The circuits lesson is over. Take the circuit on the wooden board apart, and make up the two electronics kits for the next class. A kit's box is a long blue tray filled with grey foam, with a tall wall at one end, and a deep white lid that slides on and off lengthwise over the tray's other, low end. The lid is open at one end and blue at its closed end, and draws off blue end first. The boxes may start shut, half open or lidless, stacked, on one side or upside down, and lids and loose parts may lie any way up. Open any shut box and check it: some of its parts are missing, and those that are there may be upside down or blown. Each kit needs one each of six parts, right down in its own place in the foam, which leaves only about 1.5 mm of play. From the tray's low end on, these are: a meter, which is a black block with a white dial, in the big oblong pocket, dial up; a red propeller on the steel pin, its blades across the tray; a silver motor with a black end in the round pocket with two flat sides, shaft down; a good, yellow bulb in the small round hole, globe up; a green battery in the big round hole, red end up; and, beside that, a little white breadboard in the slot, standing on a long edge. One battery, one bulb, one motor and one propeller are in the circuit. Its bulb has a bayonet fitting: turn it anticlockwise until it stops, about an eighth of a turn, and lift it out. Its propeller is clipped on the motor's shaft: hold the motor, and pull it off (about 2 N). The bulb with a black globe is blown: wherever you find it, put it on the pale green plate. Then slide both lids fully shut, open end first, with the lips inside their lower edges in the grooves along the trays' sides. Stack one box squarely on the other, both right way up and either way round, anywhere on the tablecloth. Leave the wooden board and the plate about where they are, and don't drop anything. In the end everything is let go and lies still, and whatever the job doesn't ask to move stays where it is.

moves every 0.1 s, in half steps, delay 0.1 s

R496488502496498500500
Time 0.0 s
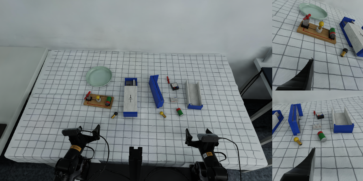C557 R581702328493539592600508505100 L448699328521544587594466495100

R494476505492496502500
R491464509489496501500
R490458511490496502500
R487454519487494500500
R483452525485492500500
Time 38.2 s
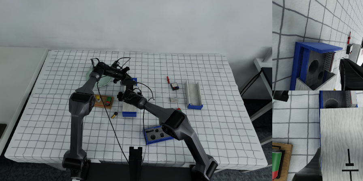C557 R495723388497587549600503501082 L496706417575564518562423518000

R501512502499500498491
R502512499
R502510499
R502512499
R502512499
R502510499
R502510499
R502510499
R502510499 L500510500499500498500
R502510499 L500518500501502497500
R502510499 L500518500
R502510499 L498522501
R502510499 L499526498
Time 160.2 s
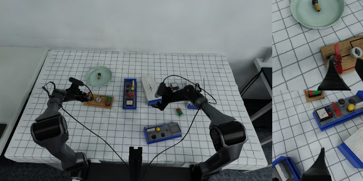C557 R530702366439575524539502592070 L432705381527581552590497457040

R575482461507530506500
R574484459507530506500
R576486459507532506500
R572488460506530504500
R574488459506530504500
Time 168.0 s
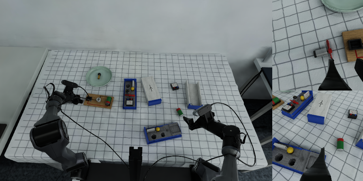C557 R571693343457564564585503553070 L418706377503585552596511476038

L421452506520472524500
L434454506518476520500
L432448509522476523500
L425442510525476526500
L441446512524480520500
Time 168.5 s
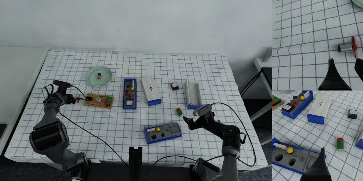C557 R571693343457564564585503553070 L405703377480580557596527495038

L440438514530482522500
L438428518535482523500
L441418525543486526500
L448412531548492528500
L472420535548502522500
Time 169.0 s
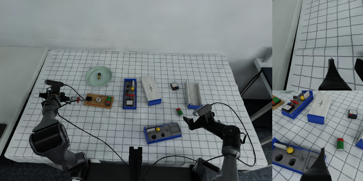C557 R571693343457564564585503553070 L395698378465567565591540508038

L492436530539508513500
L511444534538518507500
L538462535534526497500
L558474535533534489500
L575496529523538483500
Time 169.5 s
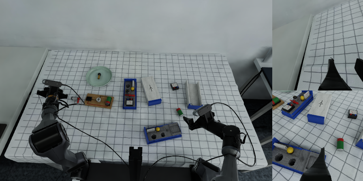C557 R571693343457564564585503553070 L396692383470548582590542509038

L584510521517540479500
L560502514512528483500
L558506506507526481500
L564512501503528479500
L555508501503522483500
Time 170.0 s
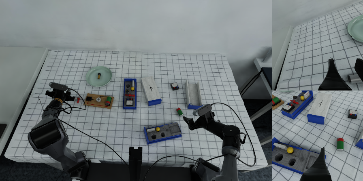C557 R571693343457564564585503553070 L407696383492547588594532492038

L560512497502524479500
L565516492498526477500
L556512492499522478500
L554512488497520479500
L550508488498518481500
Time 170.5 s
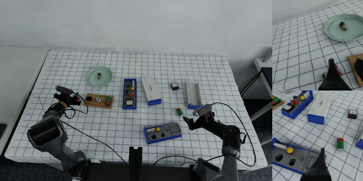C557 R571693343457564564585503553070 L419702379514551585595517474038

L547508487498516481500
L538504491498514486500
L531498495498512486500
L527496496499510487500
L522492496501508488500
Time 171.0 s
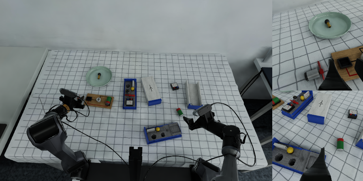C557 R571693343457564564585503553070 L425706376526553580593507465038

L521492497502506490500
L519492498502506490500
L519492498500506491500
L520492500500506491500
L515492500501506493500
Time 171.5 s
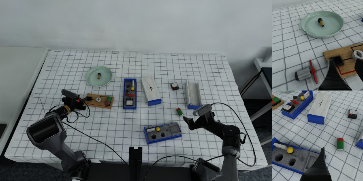C557 R571693343457564564585503553070 L429707374532554578592501461038

L512490503504504494500
L509488505505504496500
L507486506505502496500
L505484506
L503484507
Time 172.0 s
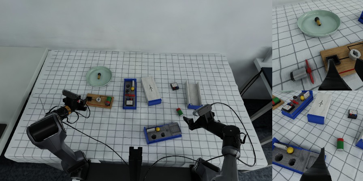C557 R571693343457564564585503553070 L430707374535554577592499460038

L503486505
L501488506
L498490505
L498492505
L497494503
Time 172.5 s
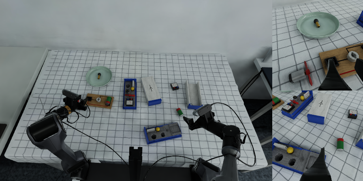C557 R571693343457564564585503553070 L430706374536552577591498459038

L499496503
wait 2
L494498501501508502500
L488500503499516503500
L486502502499522503500
L490510498496518502500
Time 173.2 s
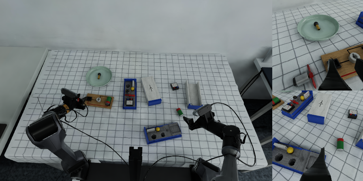C557 R571693343457564564585503553070 L428704375540552576588501453038

L497512497497510499500
L498510496
L499510498
L499508498
L499508498
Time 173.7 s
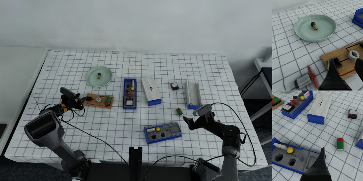C557 R571693343457564564585503553070 L428705375543552574586500449038

L499506498
L499506498
hold
hold
hold
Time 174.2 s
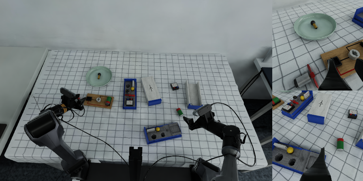C557 R571693343457564564585503553070 L428706375543552573586499449038

hold
L505506511500504500500
L513514523498506501500
L516516530
L518516529
L509512524
L506510522
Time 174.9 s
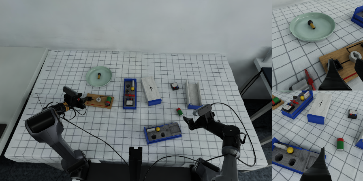C557 R571693343457564564585503553070 L430709378546553571584498447038

L503508521
L505508520
L503506516
L503508516
L503508516
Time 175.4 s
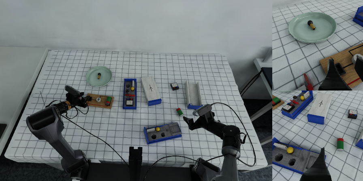C557 R571693343457564564585503553070 L431710381546553571585498447038

L504508518
L501506513
L498502510
L497502508501498502494
L498500505501498502494
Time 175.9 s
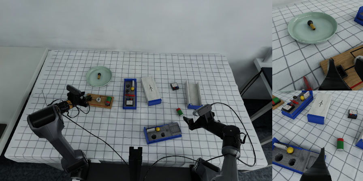C557 R571693343457564564585503553070 L432711383546553571585498447036

L498500505501500502488
L498500505501500502488
L500500504501500502488
L499500503501500502488
L501502502500500500489
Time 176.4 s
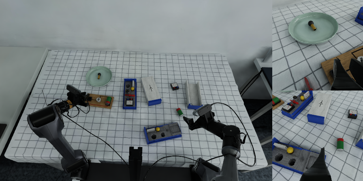C557 R571693343457564564585503553070 L432711383546553572585499447018

L500500500500500500491
L500500500500500500493
L500500500500500500495
hold
hold
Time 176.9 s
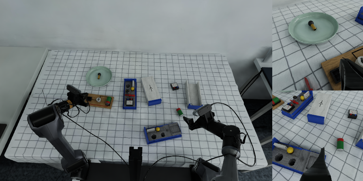C557 R571693343457564564585503553070 L432711383546553572585499447000

hold
L500500500500500500504
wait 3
L500500500500500500539
L500500500500500500539
L500500500500500500526
L500500500500500500507
hold
hold
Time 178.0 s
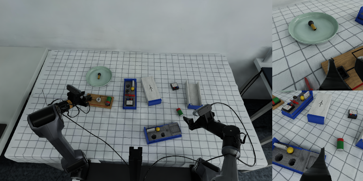C557 R571693343457564564585503553070 L432711383546553572585499447038

L492492488
L484484474
L476472458
L475462446
L459464459497490499500
L441470481495478503500
L453480493495480503500
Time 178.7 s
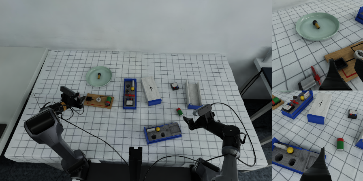C557 R571693343457564564585503553070 L425706378542553573586501450038

L442484509495474504500
L431482523498468505500
L436482523498470505500
L429480528500464504510
L423476533500460504510
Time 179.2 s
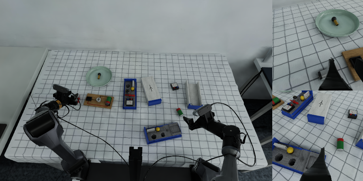C557 R571693343457564564585503553070 L414705381527557577594503466040

L436478528502466504505
L435478530501462502500
L432478534500460500500
L449482523499468498500
L447484522500466496500
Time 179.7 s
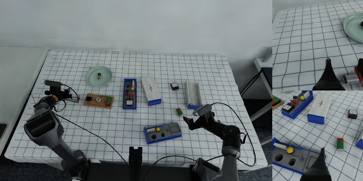C557 R571693343457564564585503553070 L401701388504558582599506490047

L441488525500460496500
L433486527501452493500
L432486525500450491500
L436486519499450489500
L441490516499450487500
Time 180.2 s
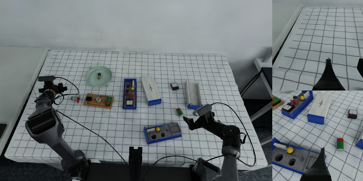C557 R571693343457564564585503553070 L388697396480558579597504522047

L450494512500450485500
L455496508500450485500
L464500503499450483500
L470502501498452481500
L479508497499452478500
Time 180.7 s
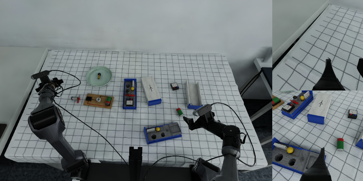C557 R571693343457564564585503553070 L380696399462561569586497550047

L486512493498454477500
L496516491495454476500
L504518489494456477500
L516522486493456475500
L521524484492456473500
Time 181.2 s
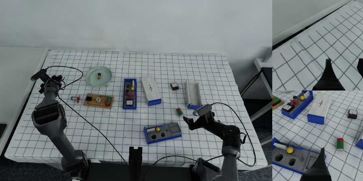C557 R571693343457564564585503553070 L379699400452570553565487575047

L530528479490458474500
L536530479489458472500
L546532476487460471500
L553532476486462469500
L563534473484464470500
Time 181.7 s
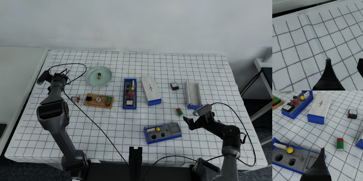C557 R571693343457564564585503553070 L386705397456584532536484592047

L569534473481464469500
L568532471480468472500
L560526472483472477500
L548522476484478481500
L534514482490484487500
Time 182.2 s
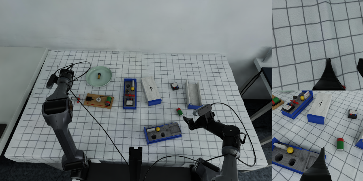C557 R571693343457564564585503553070 L398711394468594513515491598047

L526512486491486491500
L521512488492488493500
L519510489493490494500
L515510489493490494500
L513508490495492494500
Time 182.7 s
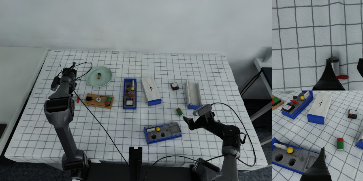C557 R571693343457564564585503553070 L403714393473596507508495600047

L513508490496492495500
L513508490496492495500
L511506491494492496500
L506504493495494498500
L501502493
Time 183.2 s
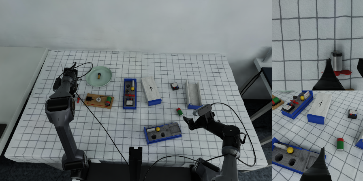C557 R571693343457564564585503553070 L405716391477597503505498600047

L497500495
L498500496
L498498496
L497498495
L498498496
hold
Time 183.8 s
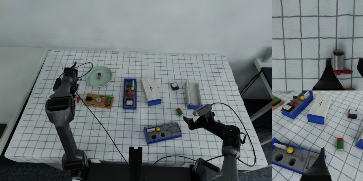C557 R571693343457564564585503553070 L405716391477597502503498600047

hold
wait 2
L496514500501502502500
L496526500501504502500
L496528500
L496532500
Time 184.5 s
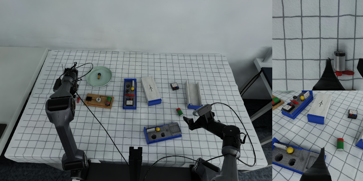C557 R571693343457564564585503553070 L405717391477597502503499600047

L494530501
L494530501
L493526499
L493526499
L493524499
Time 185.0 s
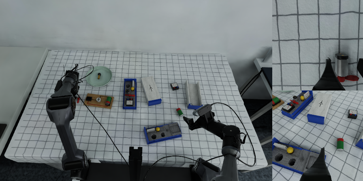C557 R571693343457564564585503553070 L405721391477597502504499600047

L492526497
L492522497
L492516497
L492510497
L492508497500500500494
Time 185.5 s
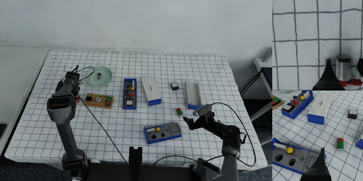C557 R571693343457564564585503553070 L405724391477597502505499600047

L492508497500500500494
L494508496500500500488
L497504497500502500488
L499502498500502500488
L500500500500502500488
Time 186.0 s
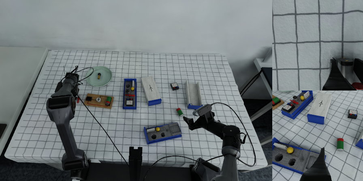C557 R571693343457564564585503553070 L404725391477597502505499600031

L500500500500500500488
L500498500500500500488
L500498500500500500489
L500500500500500500489
L500500500500500500494
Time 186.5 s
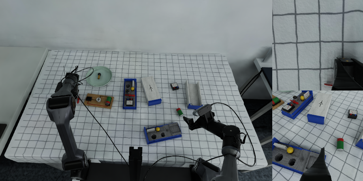C557 R571693343457564564585503553070 L404725391477597502505499600019

L500500500500500500494
L500498500500500500494
L500500500500500500504
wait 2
R475500503487500501500 L500484500
R448500506478498504500 L500468500
R431498512470500507494 L508450498501500497500
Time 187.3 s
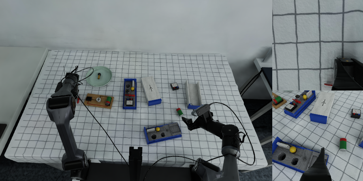C557 R567693343455566560583506555070 L404725391477597502505499600019

R427494518468502506494 L514434496502500495500
R444496517474504505488 L514438498504498494500
R448498517474504505488 L538444491506496489500
R444498517474502505488 L560448483507496481500
R440498517474500505488 L573450477508496479500
